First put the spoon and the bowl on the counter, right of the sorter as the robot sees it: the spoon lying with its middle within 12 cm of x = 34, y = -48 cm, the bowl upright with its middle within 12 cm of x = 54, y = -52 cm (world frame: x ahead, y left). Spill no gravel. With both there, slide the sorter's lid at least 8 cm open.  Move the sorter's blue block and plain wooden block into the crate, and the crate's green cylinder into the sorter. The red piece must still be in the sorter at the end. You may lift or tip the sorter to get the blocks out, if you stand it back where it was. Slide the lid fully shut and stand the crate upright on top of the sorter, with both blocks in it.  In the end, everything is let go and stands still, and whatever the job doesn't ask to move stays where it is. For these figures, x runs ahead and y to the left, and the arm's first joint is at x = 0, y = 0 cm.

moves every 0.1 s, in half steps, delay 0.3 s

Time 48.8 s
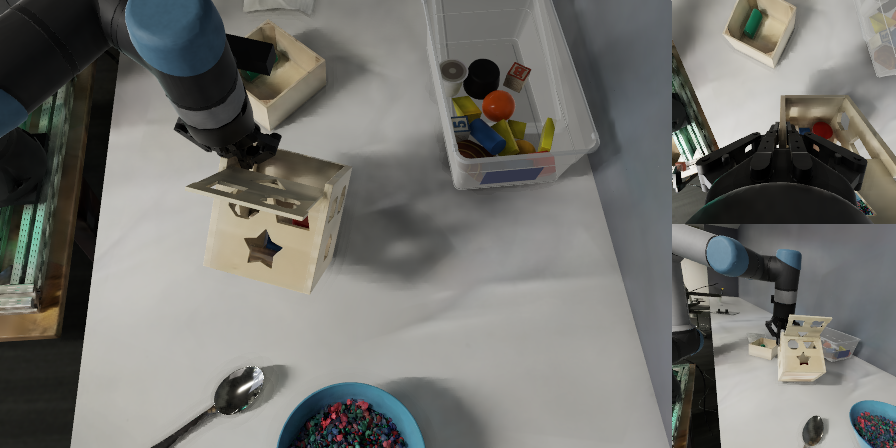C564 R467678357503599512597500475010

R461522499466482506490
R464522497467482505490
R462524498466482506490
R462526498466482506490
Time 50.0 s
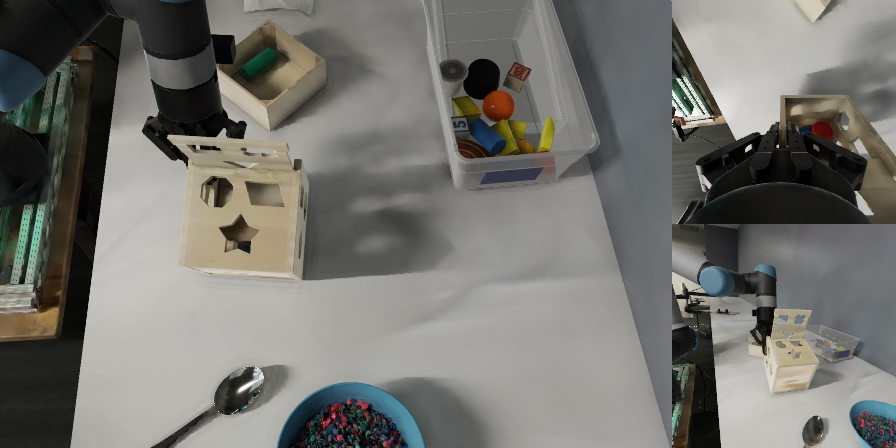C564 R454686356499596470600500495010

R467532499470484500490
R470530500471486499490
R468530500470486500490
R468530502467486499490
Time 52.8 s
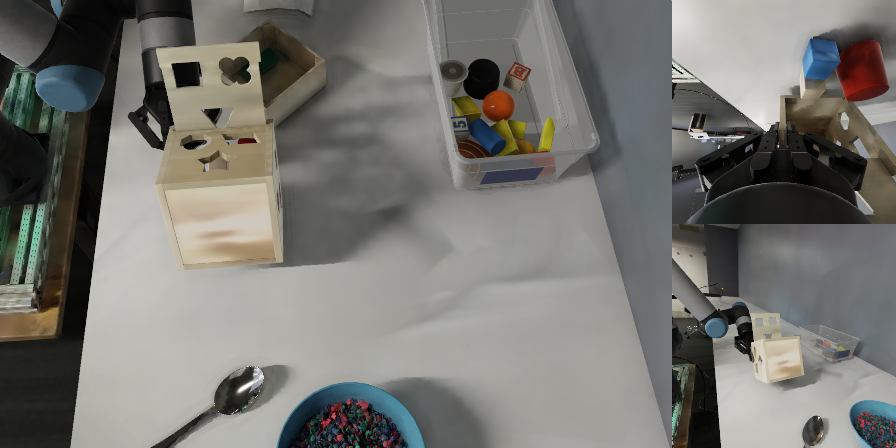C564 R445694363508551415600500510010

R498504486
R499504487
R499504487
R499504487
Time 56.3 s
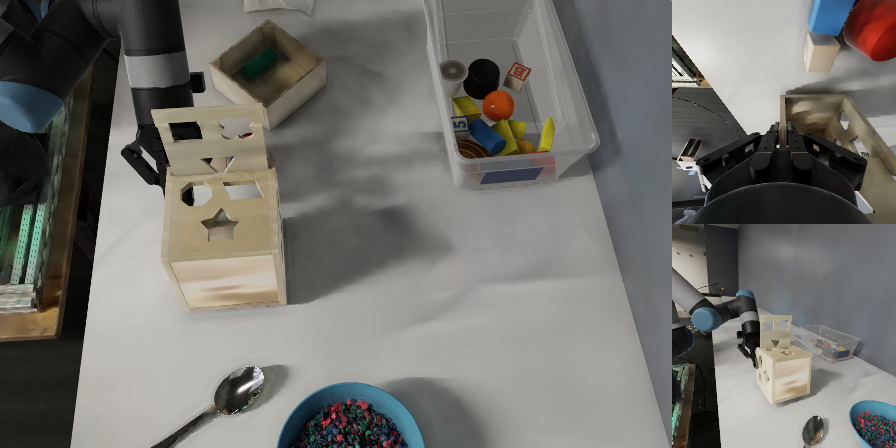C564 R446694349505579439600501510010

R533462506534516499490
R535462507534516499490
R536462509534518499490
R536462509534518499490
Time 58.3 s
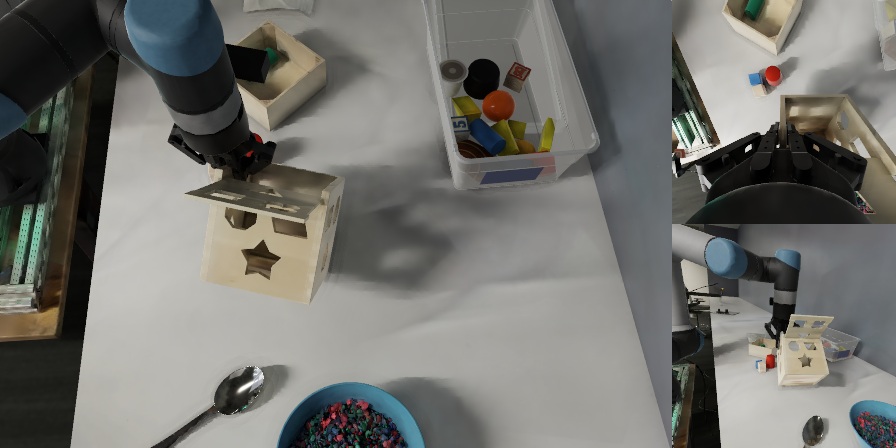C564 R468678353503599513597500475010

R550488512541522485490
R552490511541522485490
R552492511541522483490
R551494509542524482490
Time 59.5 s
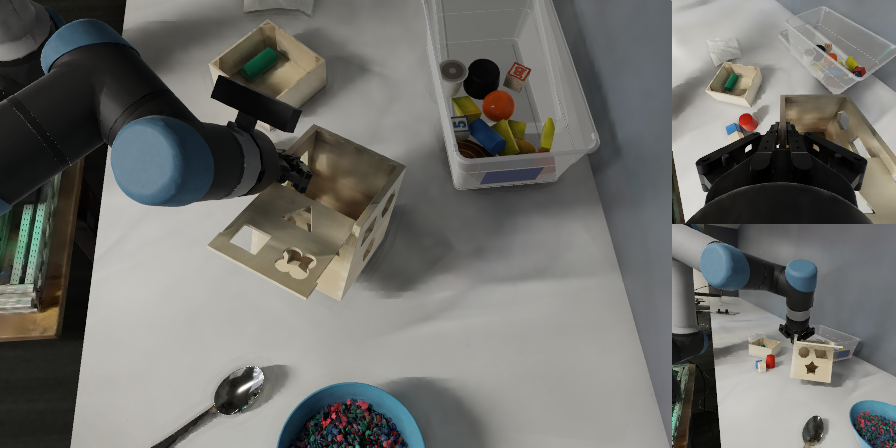C564 R485676357532578554586500450010

R528508506522512486490
R526510506521512487490
R524510505519510488490
R522510506517510489490
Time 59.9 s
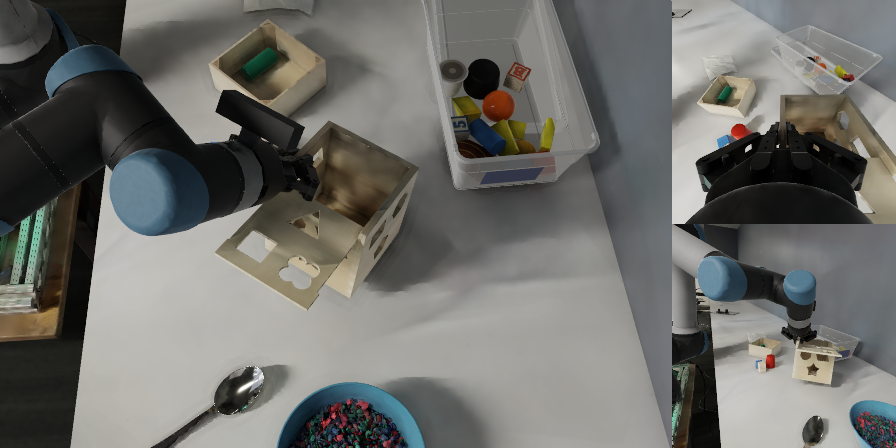C564 R489677358539571559583500445010

R517506504513508490490
R517506504512508493490
R514506503510506494490
R512508504508506494490
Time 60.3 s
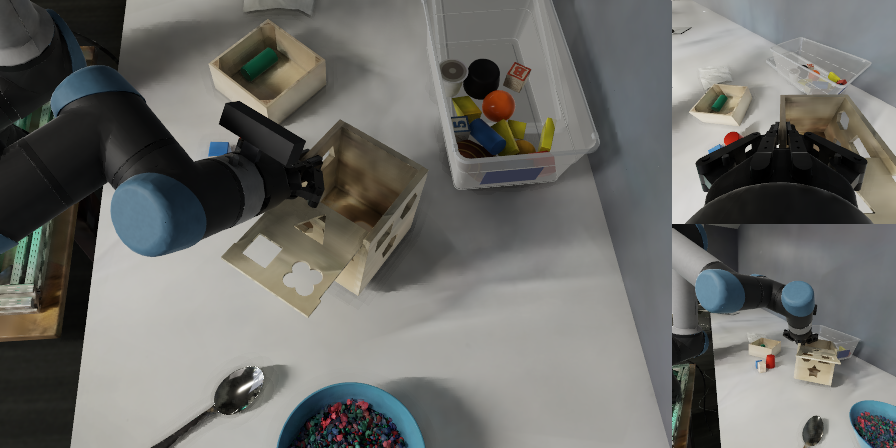C564 R491679358545564562581500441010

R512508502508506494490
R510508502508504494490
R510506502507504495490
R510506502507504495490
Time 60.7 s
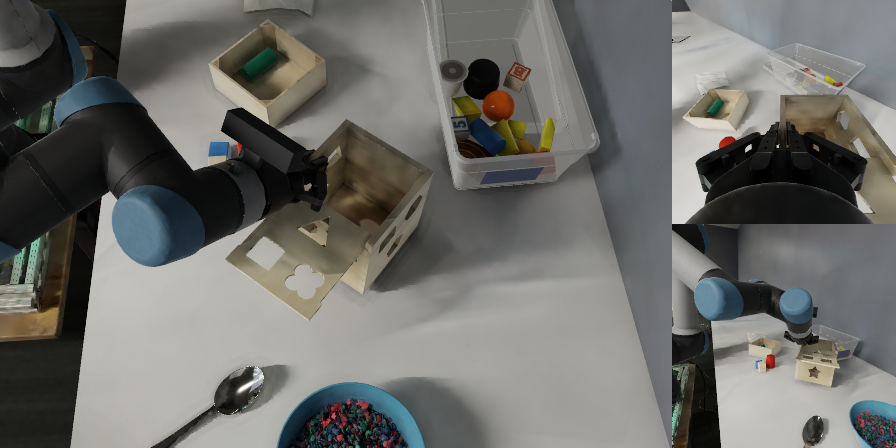C564 R493680358548561563580500439010

R510506502505504496490
R507506501505502496490
R505506502
R503506501
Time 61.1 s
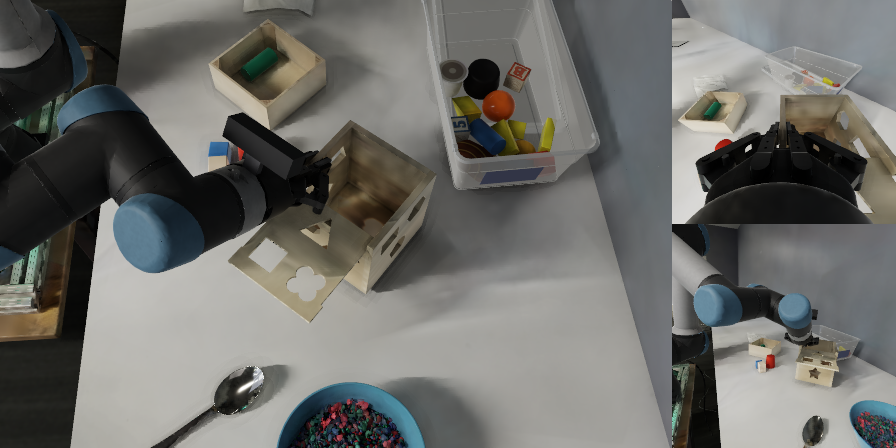C564 R494681359551558564579500438010

R503506501
R503506501
R503506501
R503508501
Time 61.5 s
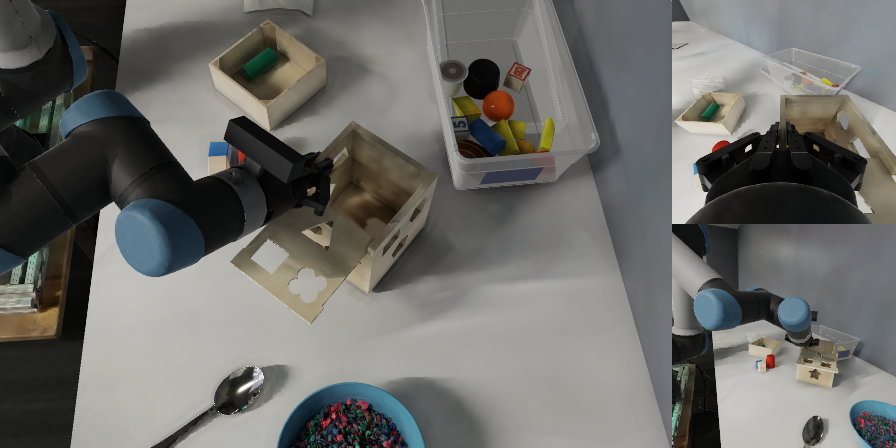C564 R494681359551557564578500438010

R503508501
R503508501502502499490
R503506501
R501504502
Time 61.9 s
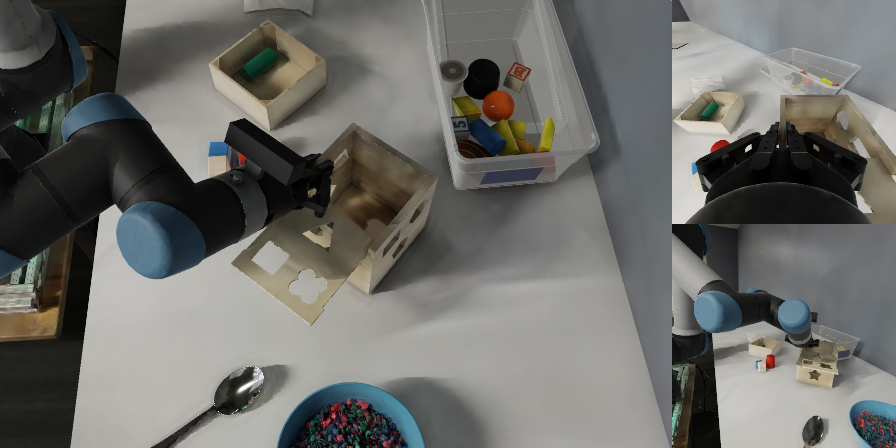C564 R494682359551557564578499438010

hold
hold
hold
hold
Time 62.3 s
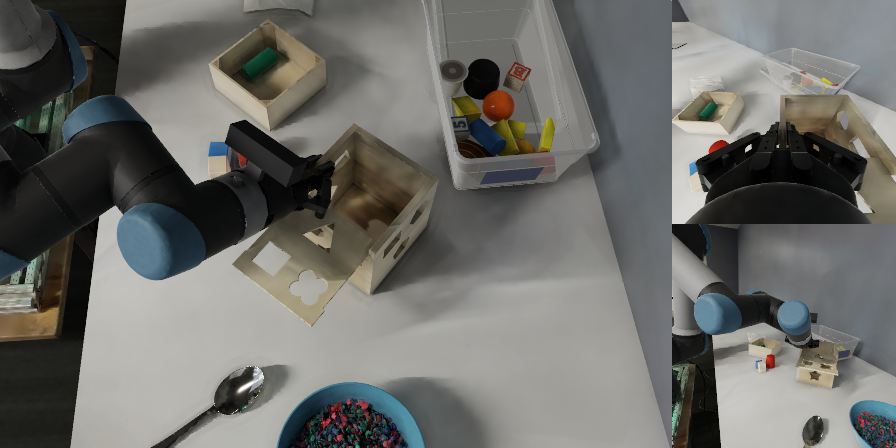C564 R495683359552556564578499437010

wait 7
R498502501501500502534
R498502501501500502534
R498502501501500502534
R498500501501500502534
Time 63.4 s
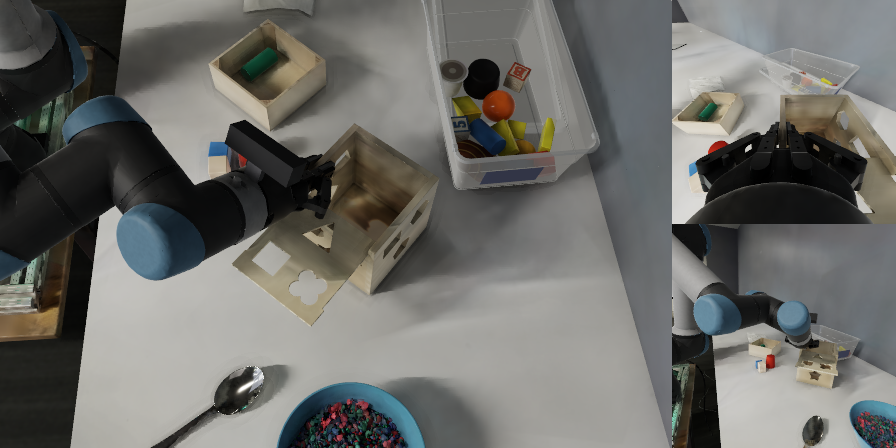C564 R495683359553556564578499437010

R497490497501500502522
R493480494500500500508
R492470490
R490462487
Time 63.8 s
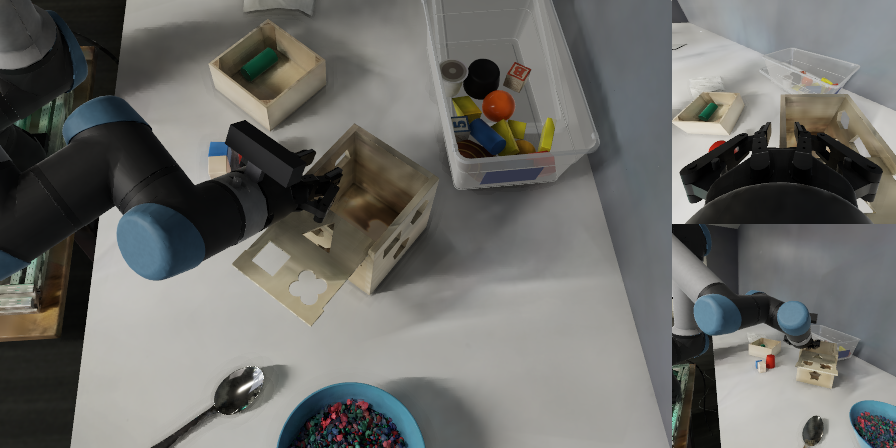C564 R495683359552556564578500437044

R489458485
R491454484
R492454486
R492452486
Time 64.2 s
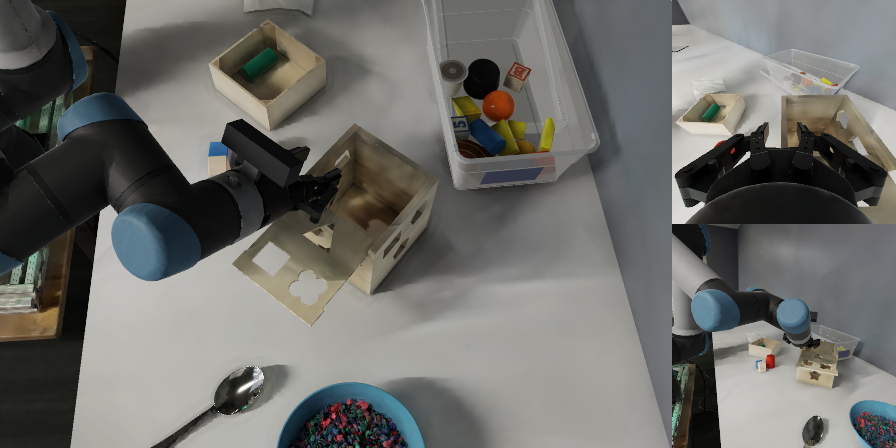C564 R493680358552556564578501437045

R493452488
R495450489
R497450493
R498448494
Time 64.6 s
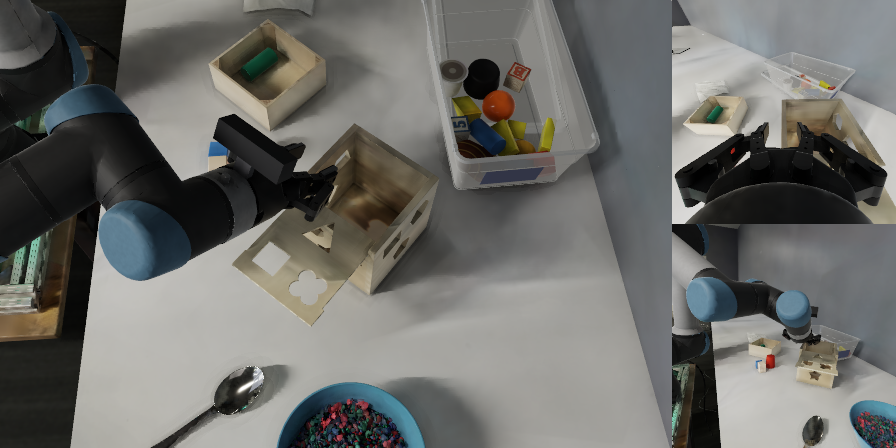C564 R492676356552556564578501437045

R498448496
R501448497
R501458497
R501468497
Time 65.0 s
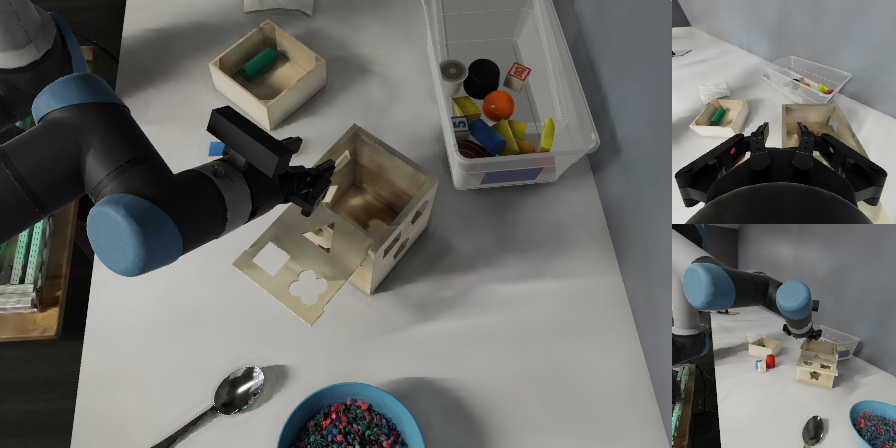C564 R492671356552556565578501437045

R501478497
R502486499
R502488499
R502490499
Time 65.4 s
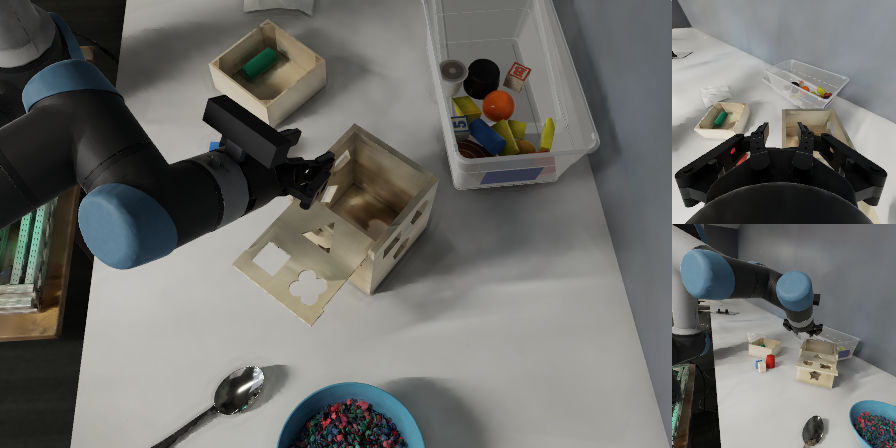C564 R492667355552556564578501437045

R502492499
R500494500
hold
hold
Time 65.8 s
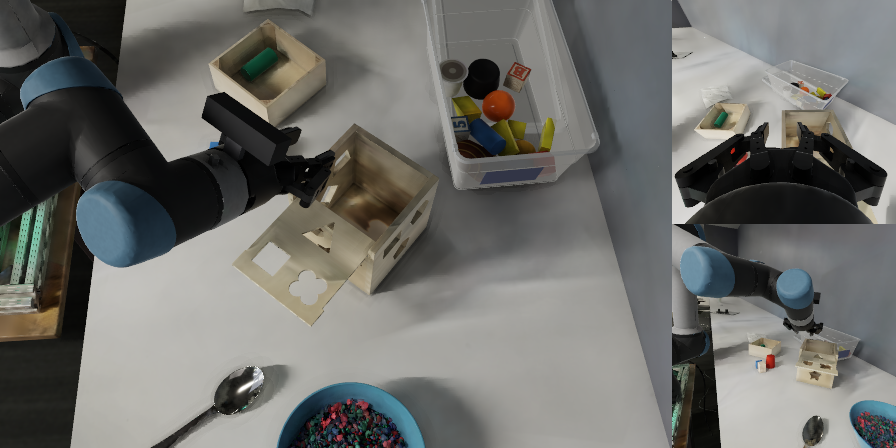C564 R492666355552556564578500437045

hold
hold
R495506504499496503500
R480520519489488505500
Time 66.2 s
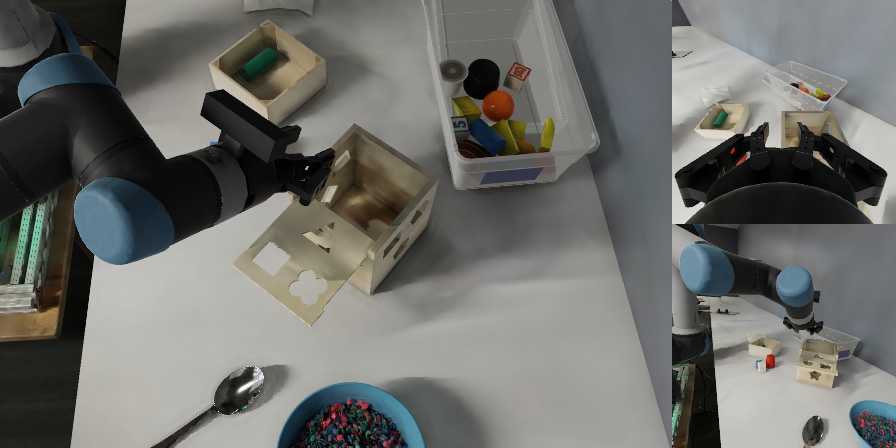C564 R492665355552556564578499437045

R458538539477476507500
R432560561462460512500
R403576575450444514500
R380588580439430519500
R360592575433420521500
R351588564431414522500
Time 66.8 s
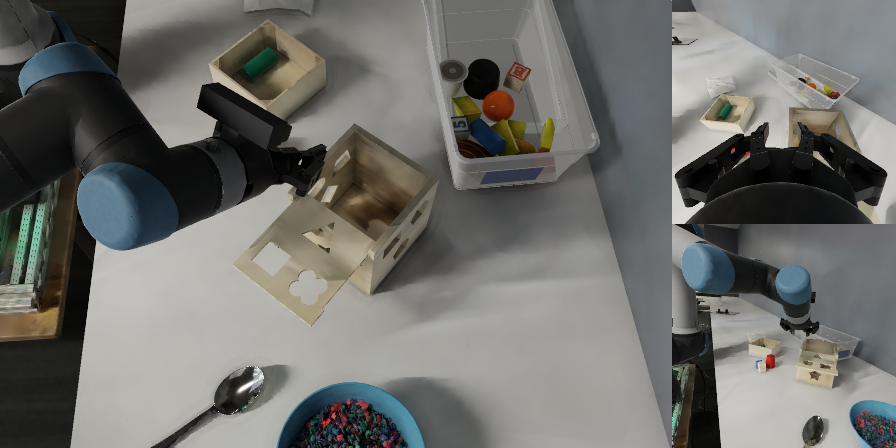C564 R486670360543565563584496446045

R349578548435414521500
R360566532441420520500
R378550518451430518500
R409536510463448515500
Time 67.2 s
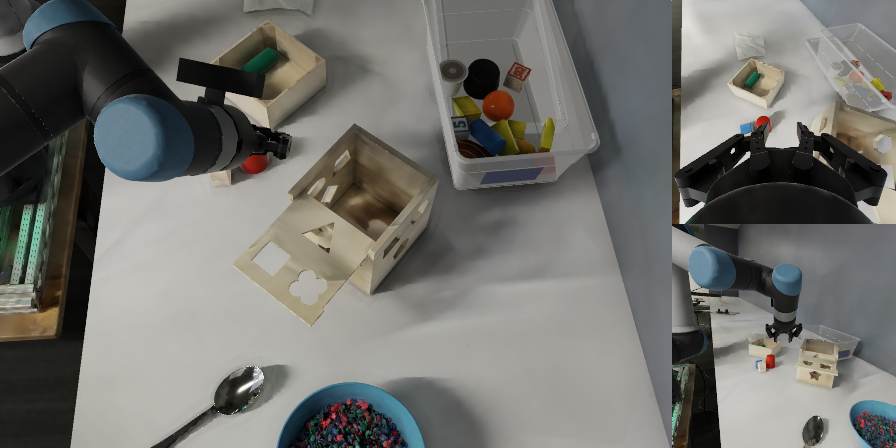C564 R470680369518584552597493479045

R440524506476466510500
R464514502485480506500
R481510501493490503500
R490506502496494502500
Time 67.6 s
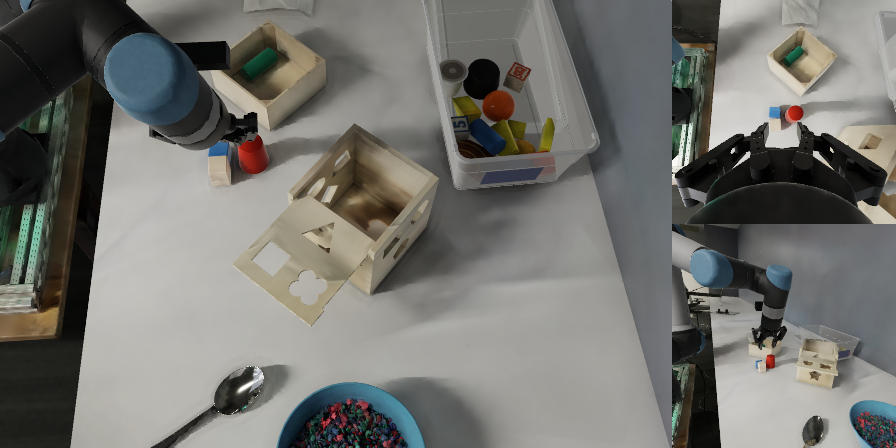C564 R457686371499593537600498506045

R494506502
R496504502
R498504501
hold
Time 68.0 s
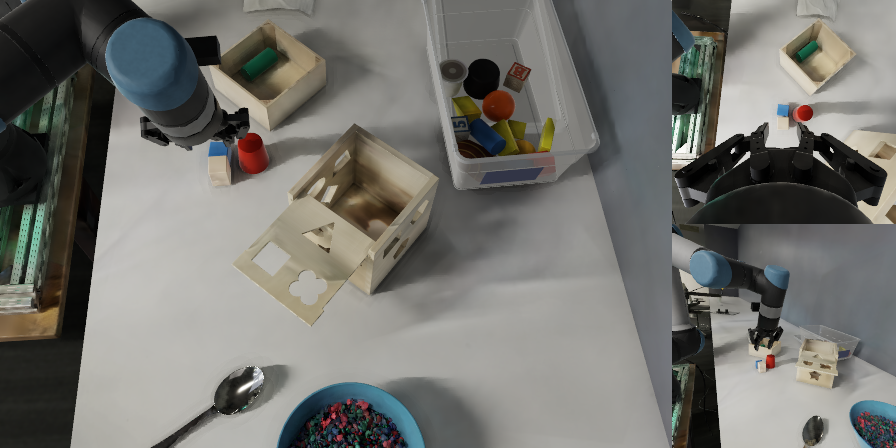C564 R454686371497594534599499511045

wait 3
R502526499
R506582500501504502500
R505636502501506502500
R502648506500506500500
R500620506
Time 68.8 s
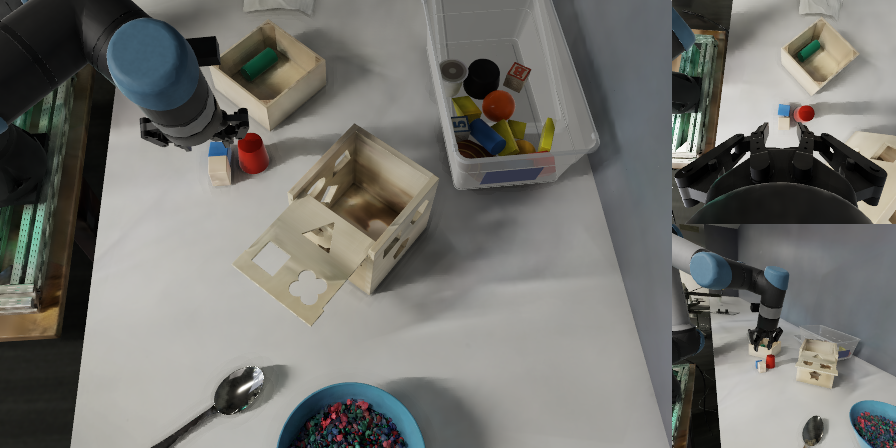C564 R454689371496594534599500511045

R498580505
R497544503
R499522503
R499510503
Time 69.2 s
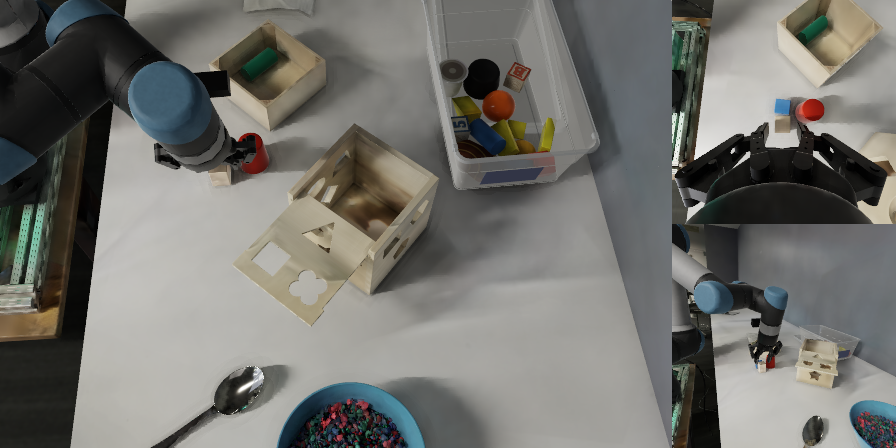C564 R455704372497594534600500509045

R500504500
hold
hold
hold
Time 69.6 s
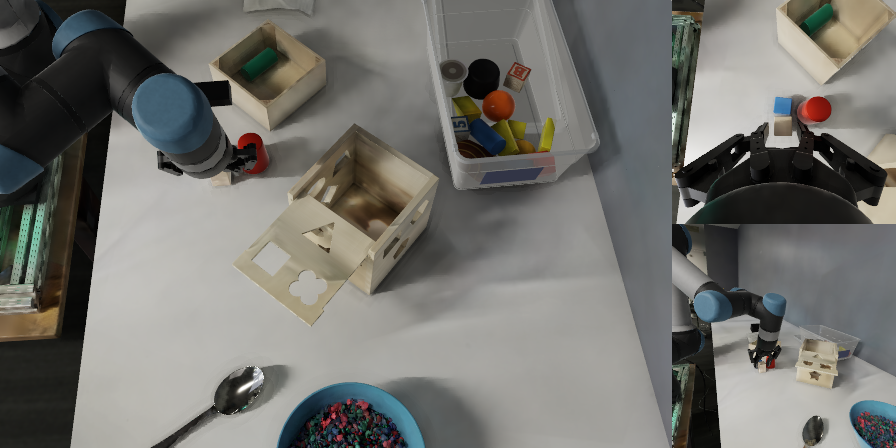C564 R454707372497594534600500509045

hold
R500498500500500500460
R500498500500500500460
R500498500500500500460
hold
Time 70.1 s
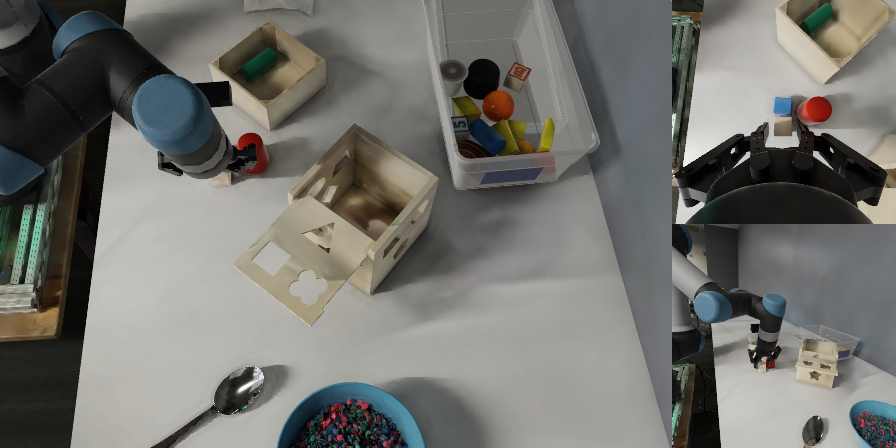C564 R454707372497594534600500509045

R502498499500500500470
R502498499500500500474
R502486499500500500474
R500476500500500500474
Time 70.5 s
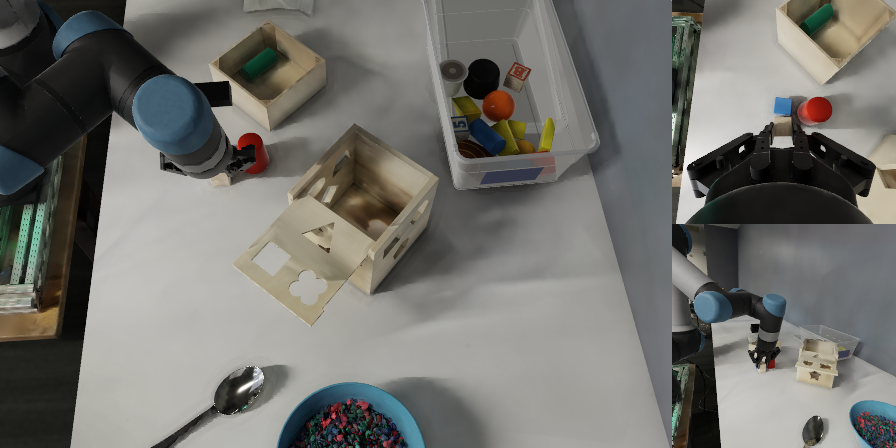C564 R454707372497594534600500509026

R500466500
R500458500
R500454500
R500452500
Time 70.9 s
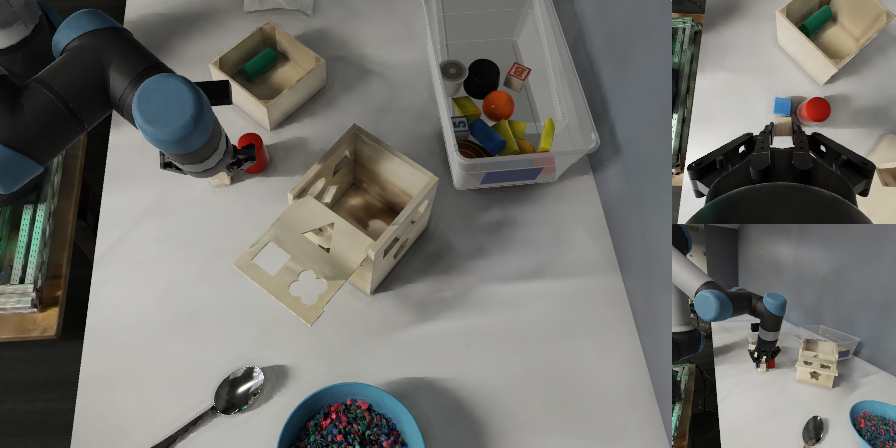C564 R454706372497594534600500509026

R500452500
R500452500
R500452500
R500452500
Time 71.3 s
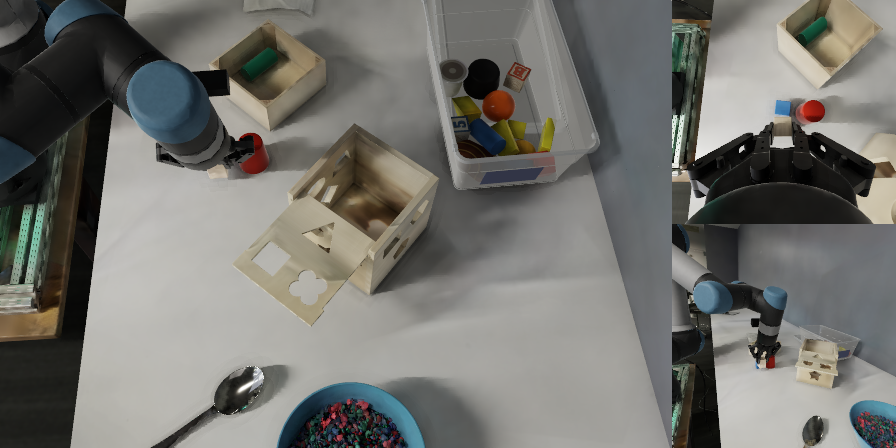C564 R454700372497594534600500509026

R500452500
R500452500
R500452500
R500452500
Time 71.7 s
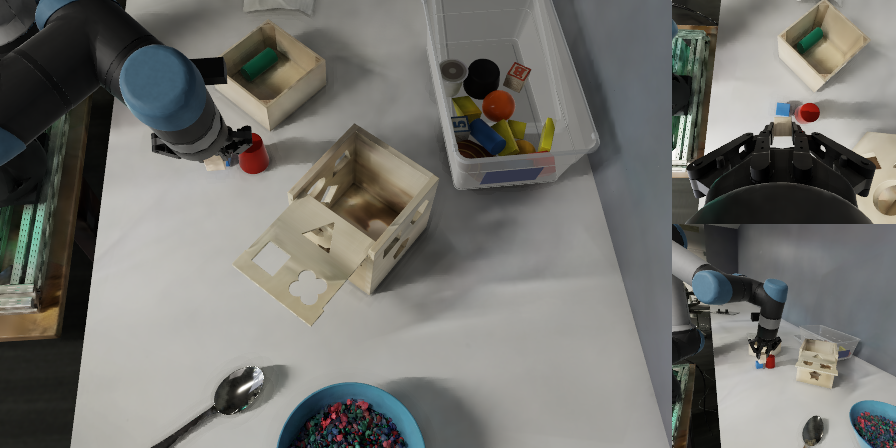C564 R454695372497594534600500509026

R500462500
R500474500
R500484500
R500492500
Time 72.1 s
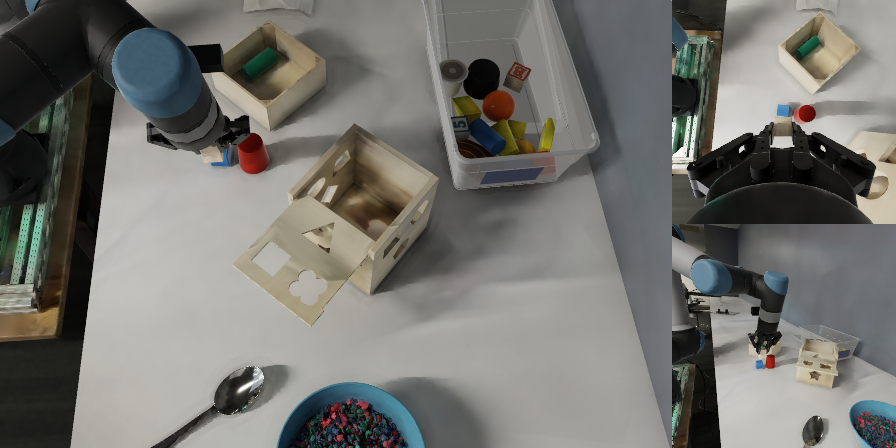C564 R454689372497594534600500509026

R500496500
hold
hold
hold
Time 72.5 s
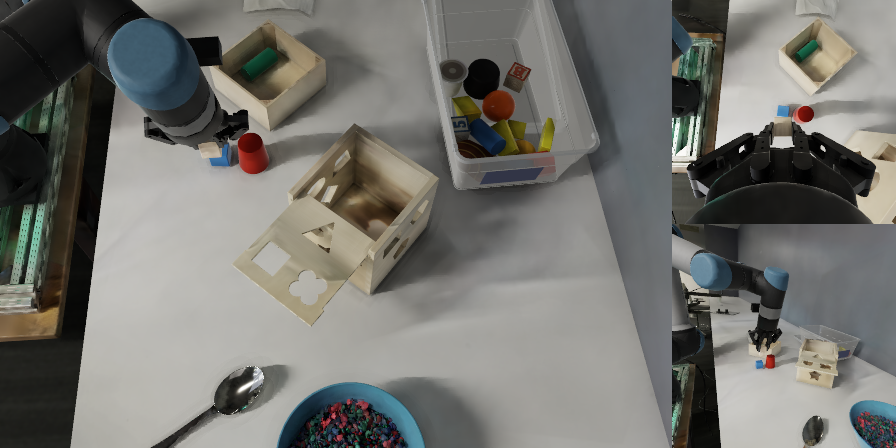C564 R454687372497594534600500509026

hold
R503502501500502500490
R507502506498506501490
R514502514496510502490
R523502525494516502490
R531502539493522503490
R539502551493530503490
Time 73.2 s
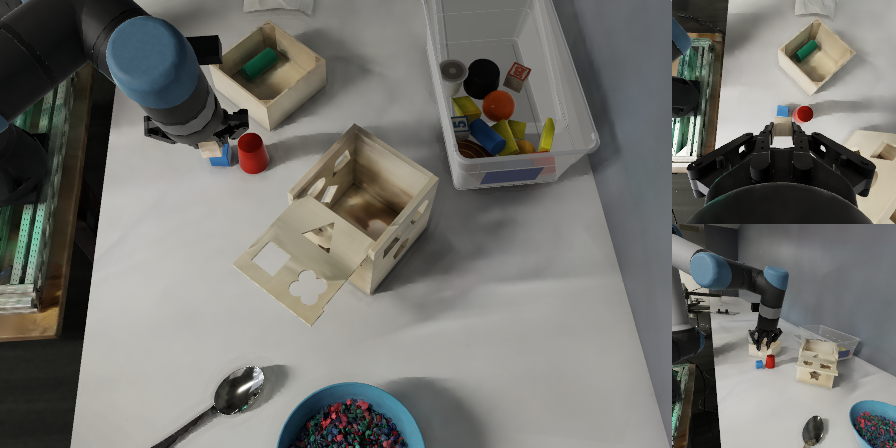C564 R455687372498594533600500507026

R546502563491536504490
R550502574492540501490
R555500585492544501490
R557498595494548500490
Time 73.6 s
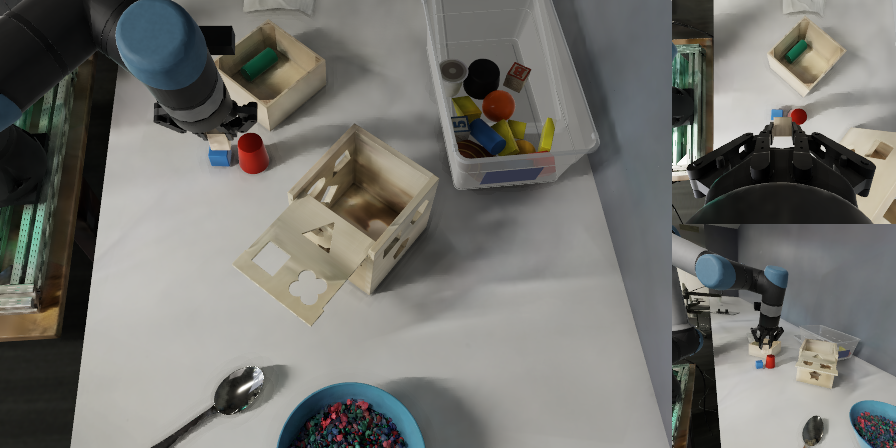C564 R459687377500595530600501497026

R556496604496552500490
R556494613497554499490
R552494619499554498490
R549492623501554497490
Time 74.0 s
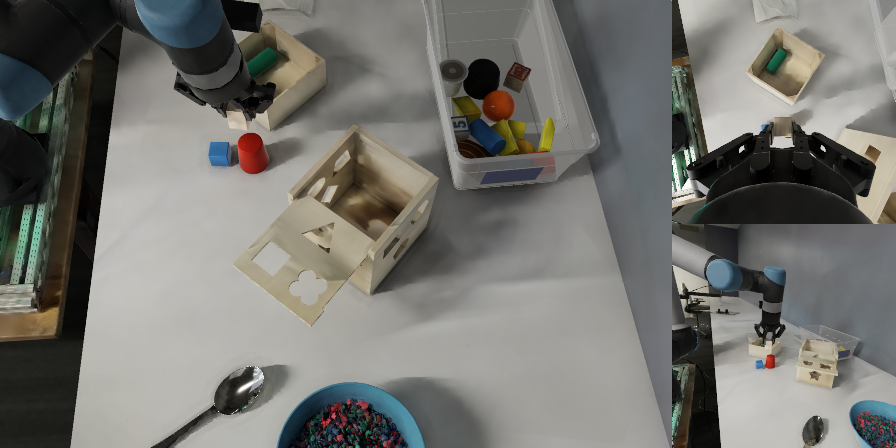C564 R466686387506596526598500478026

R542490623503552497490
R536488624507550495490
R530488620508546494490
R523488612509542496490
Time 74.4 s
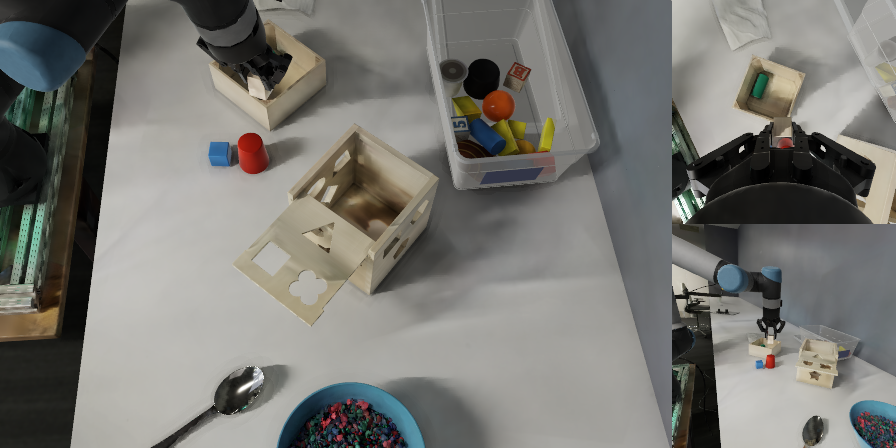C564 R473684400513596524590499457026

R519490603509538496490
R513492590510532498490
R508494572508526499490
R505498554506518500490
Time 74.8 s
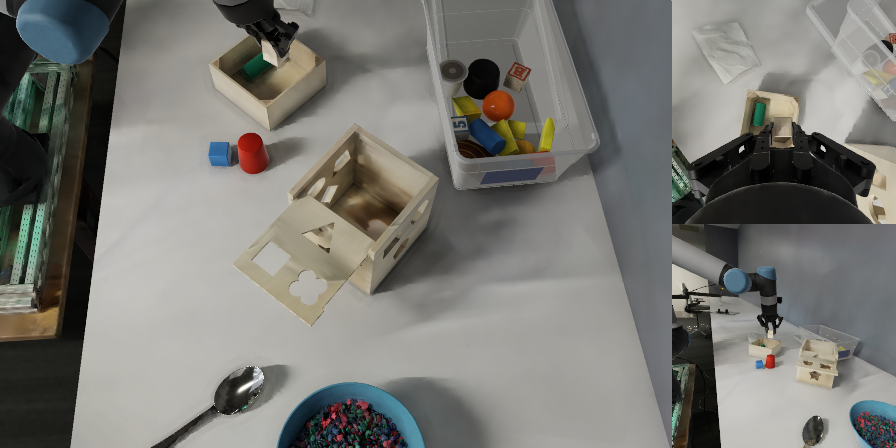C564 R476682414520595523580498440026

R501502534504512500490
R498504522503506501490
R498506512
R497506508
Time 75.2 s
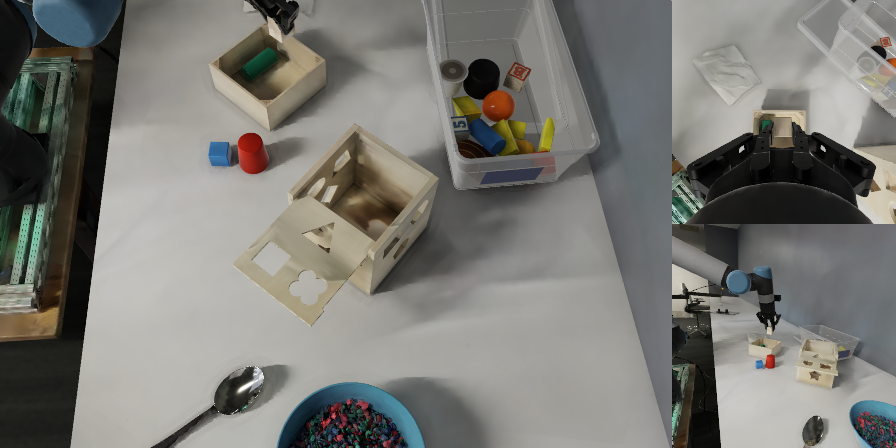C564 R478681422523594524574499432026

R497506503
R497506503
R499506503
R498506501
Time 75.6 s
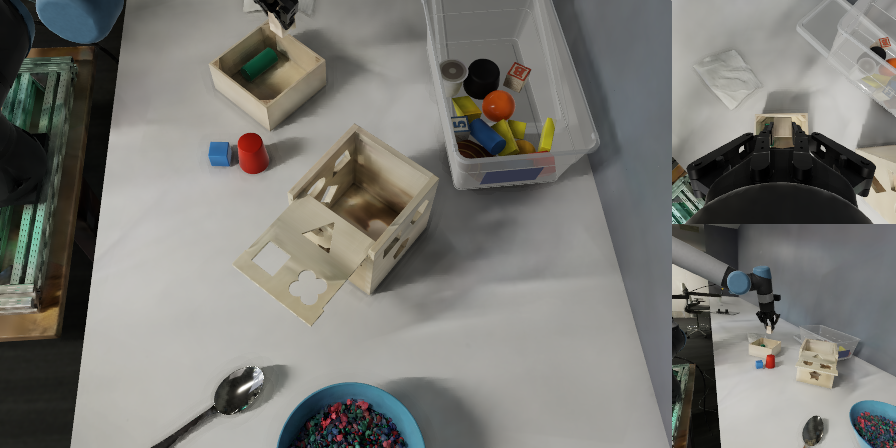C564 R478681423524594524573500431026

hold
hold
hold
hold
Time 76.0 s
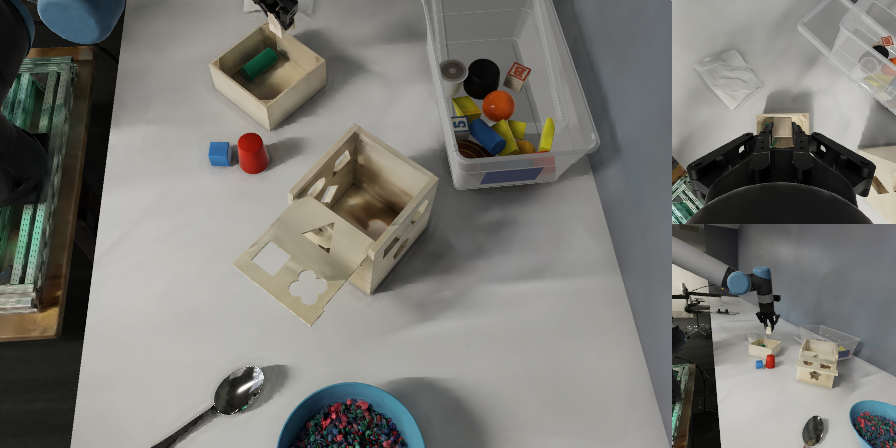C564 R477681424523594525573500431026

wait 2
R502498499500502500490
R501502497500508500490
R501508497499514503490
R502516495498524505490
R501524493497534508490
R502532490496544510490
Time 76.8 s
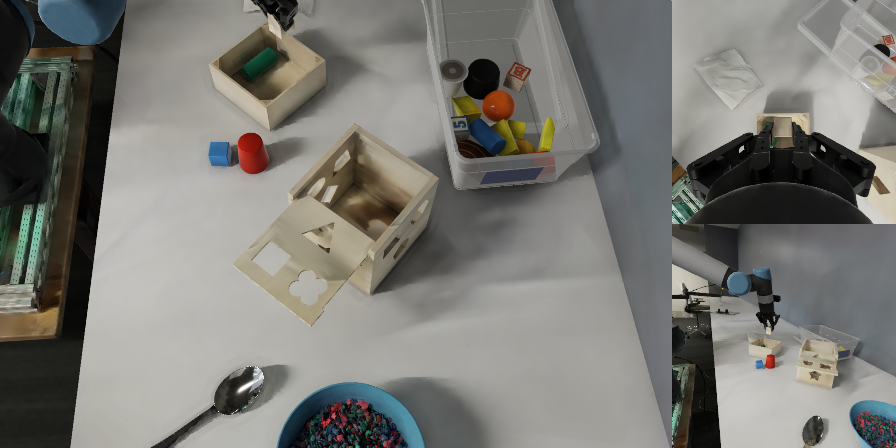C564 R477682423523594524572500430026

R502538488496552512490
R503542486495560513490
R502546484495568513490
R501550482494574511490
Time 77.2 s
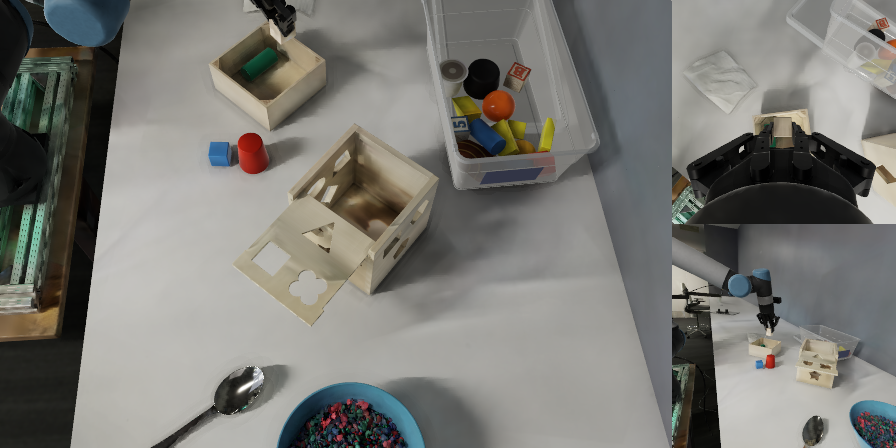C564 R478685422523595520561502421026

R501552482493580509490
R500552480492584508490
R502552480493586505490
R502550480493588503490
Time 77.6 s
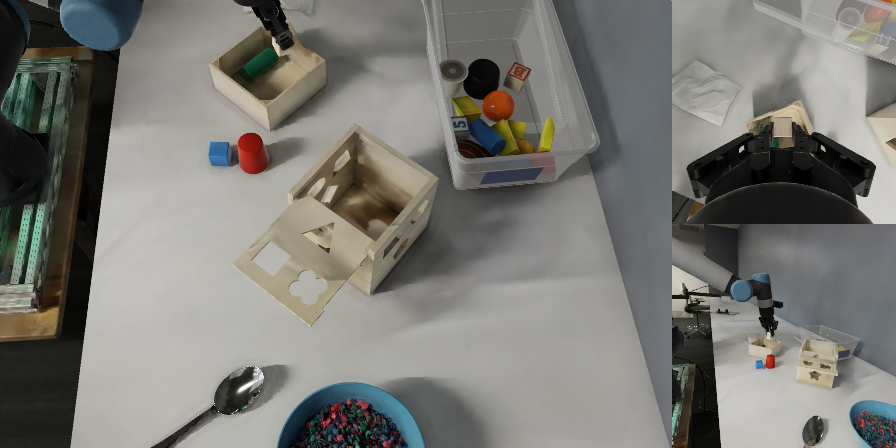C564 R478690420523597511536502407026

R500548480493588499490
R500546480494588496490
R500542480492586492490
R499540483494584490490
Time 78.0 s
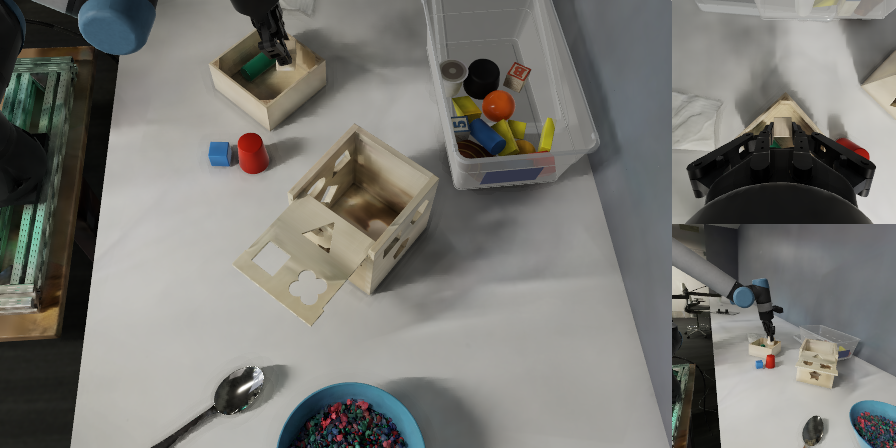C564 R478696418522597500500500400026

R499536483494578490490
R498532486495574487490
R499528487495566487490
R499524487496558486490
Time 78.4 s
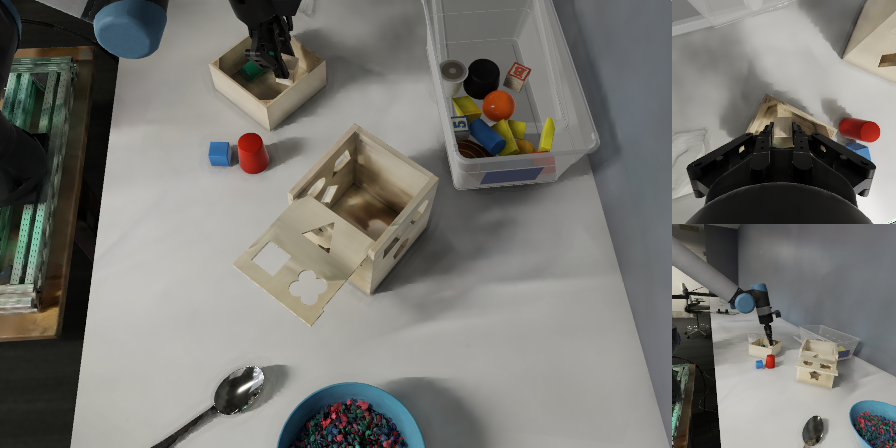C564 R478701416523597489465497406026

R498520490497550488490
R499516492498540490490
R498510494499528492490
R499508498498518496490
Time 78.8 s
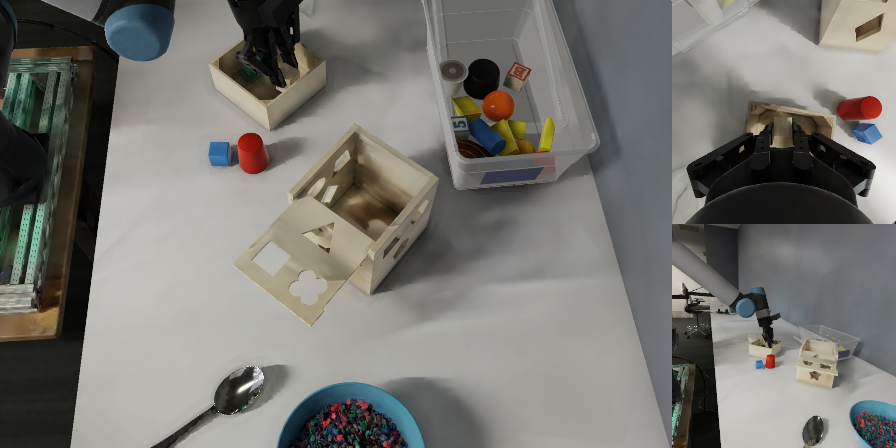C564 R478704414524595480441498419026

R499504498499510498490
hold
hold
hold
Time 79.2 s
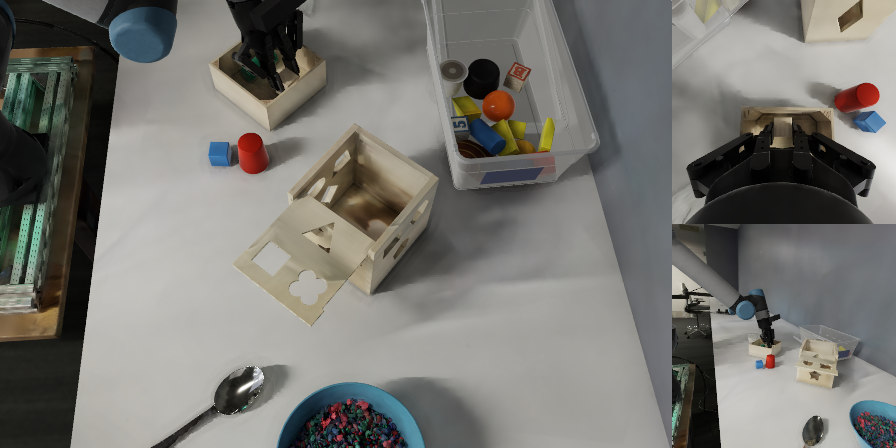C564 R478705413525594477433500426026

hold
R501500502500500500514
R501498502500500500514
R501498502500500500514
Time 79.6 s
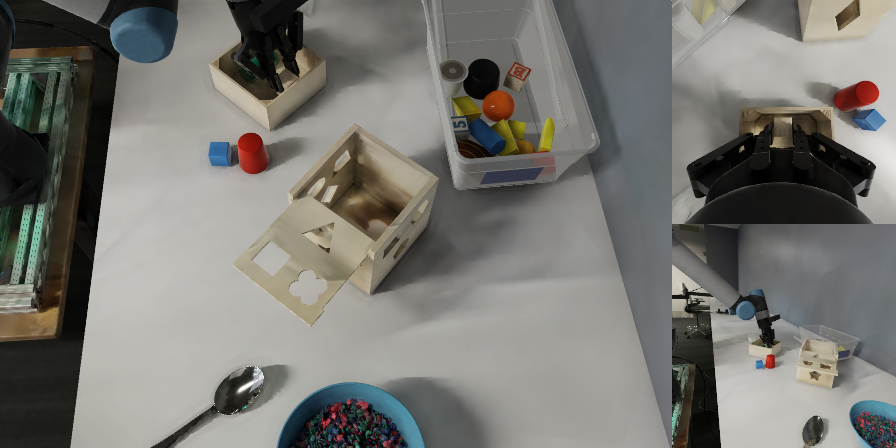C564 R478706413525594477432500427026

R500496500500500500514
R500486500500500500508
R500476500
R502466499
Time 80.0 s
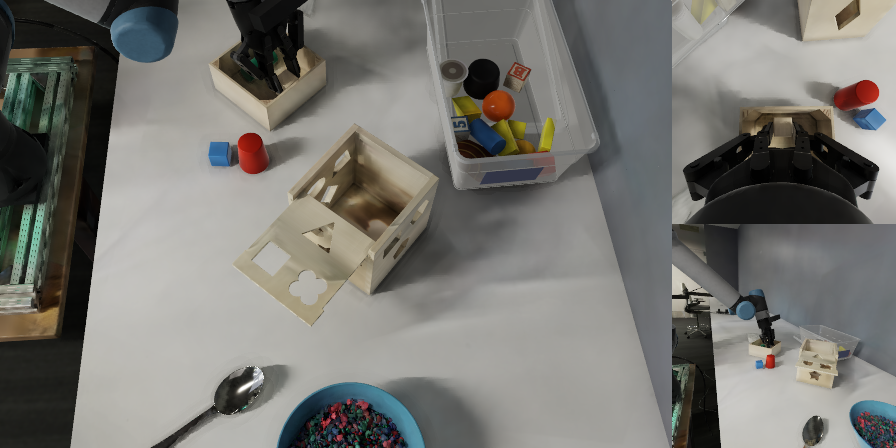C564 R478706413524594477432500427040

R502458499
R502454499
R500452500
R500452500
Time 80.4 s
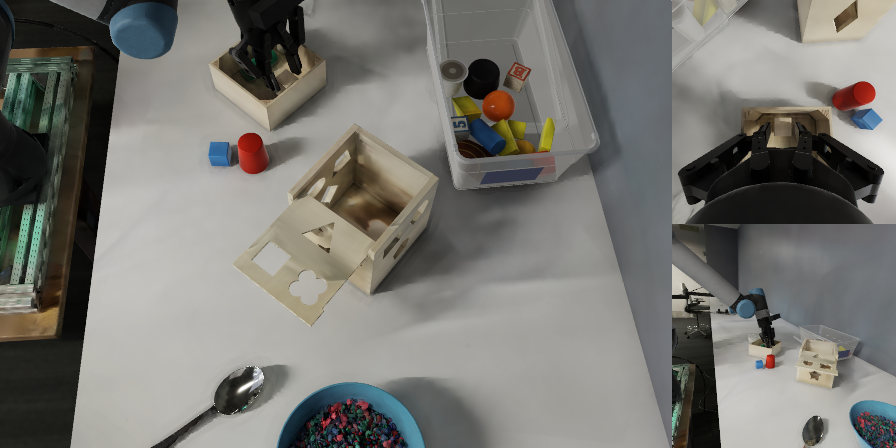C564 R478703413524594477432499427040

R500450500
R500450500
R500450500
R500462500
